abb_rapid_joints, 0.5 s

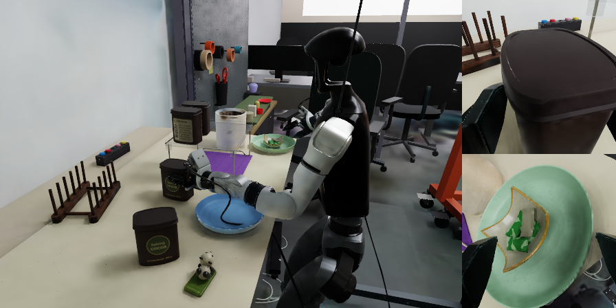R joints 15 -58 -50 33 63 54 30, 190 -470 62, 83 -11 -55, -45 -71 -53, 85. L joints -33 14 -10 12 -16 11 -1, 435 84 80, 94 -31 -12, -31 -95 0, 68. Camera -10 859 506, 31 -87 -38, -94 -34 0
T_ROB_R: MoveAbsJ [14.6,-58.3,-50.2,33.3,63.4,54.1,30.3], vmax, fine, tool0;
T_ROB_R: g_MoveTo 84.7;
T_ROB_L: MoveAbsJ [-33.0,14.2,-10.3,12.3,-15.5,11.2,-0.5], vmax, fine, tool0;
T_ROB_L: g_MoveTo 68.4;

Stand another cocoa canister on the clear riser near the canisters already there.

T_ROB_R: g_MoveTo 85.2;
T_ROB_L: MoveAbsJ [-32.4,14.1,-9.5,12.4,-16.1,12.1,-0.4], vmax, fine, tool0;
T_ROB_L: g_MoveTo 26.8;
